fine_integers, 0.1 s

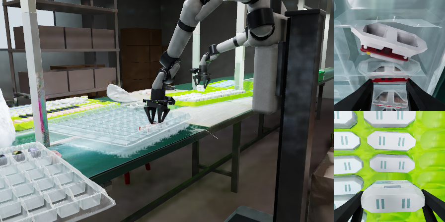R 540 -343 74, 3 17 -98, 98 -18 0, 65. L 281 421 23, -1 17 -99, -99 -11 0, 39. Camera -451 1287 304, 60 -77 -20, -79 -61 -1
53988,-34252,7363,-23218,-19278,-2025,6477,28097,42112,2312,-22488,20166,1840,3875

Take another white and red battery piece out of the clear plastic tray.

54060,-34334,7390,-23228,-19277,-2158,5995,28095,42127,2315,-22521,20147,1824,3377
